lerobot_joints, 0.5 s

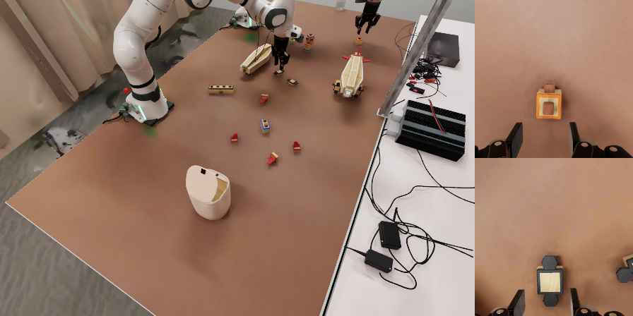R joints 45 44 11 -88 -11 130 4, 403 51 52, 1 0 -100, 83 -55 1, 49. L joints -13 45 19 -84 -16 127 -117, 719 562 81, 0 0 -100, 78 62 0, 50. Camera 861 -1146 848, -33 52 -78, 87 50 -3
{"right_j1.pos": 45.5, "right_j2.pos": 44.0, "right_j3.pos": 11.5, "right_j4.pos": -87.8, "right_j5.pos": -10.6, "right_j6.pos": 129.9, "right_j7.pos": 4.4, "right_grip.pos": 55, "left_j1.pos": -13.0, "left_j2.pos": 44.6, "left_j3.pos": 18.7, "left_j4.pos": -84.4, "left_j5.pos": -15.7, "left_j6.pos": 126.9, "left_j7.pos": -117.0, "left_grip.pos": 56}

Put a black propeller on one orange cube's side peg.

{"right_j1.pos": 45.9, "right_j2.pos": 48.6, "right_j3.pos": 10.9, "right_j4.pos": -85.7, "right_j5.pos": -11.2, "right_j6.pos": 132.4, "right_j7.pos": 4.8, "right_grip.pos": 56, "left_j1.pos": -13.0, "left_j2.pos": 44.6, "left_j3.pos": 18.7, "left_j4.pos": -84.4, "left_j5.pos": -15.8, "left_j6.pos": 126.9, "left_j7.pos": -117.0, "left_grip.pos": 56}
